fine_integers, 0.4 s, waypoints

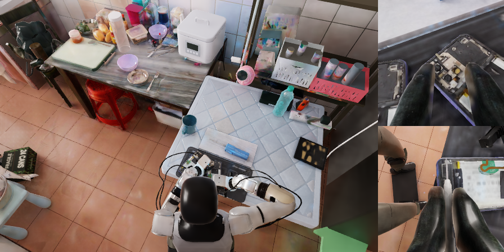R 205 -94 75, 19 55 -82, 98 -15 14, 7. L 337 -67 44, 52 -68 -51, -78 -62 2, 27. Camera -160 27 1158, 55 1 -83, -1 -100 -2
20478,-9445,7536,-20399,-18362,-7695,717,33672,-6721,4399,21654,-10322,12148,2672

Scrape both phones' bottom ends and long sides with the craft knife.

20217,-9177,7010,-20168,-18410,-7614,0,33440,-7652,4673,21344,-10331,12458,2637
